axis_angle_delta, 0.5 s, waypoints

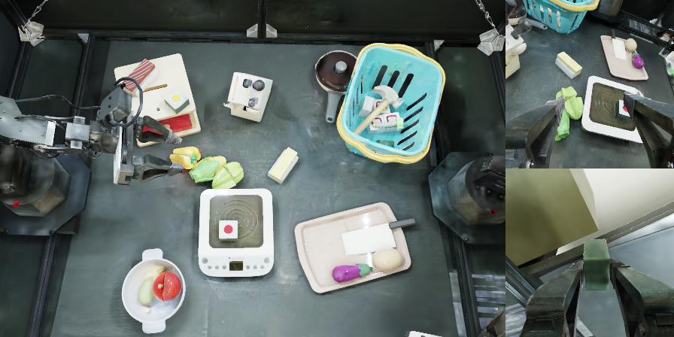R -312 -327 23, 1 -1 -100, 39 92 -1, 21. L 21 155 181, 5 -93 -38, -93 -18 32, 60. Camera -287 18 895, 37 0 -93, 2 -100 1

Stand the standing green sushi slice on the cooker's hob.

right position: 0.3 0.4 6.6; rotation: -0.04 -0.22 0.97 1.6; gripper: 0.0
left position: 0.0 0.0 0.0
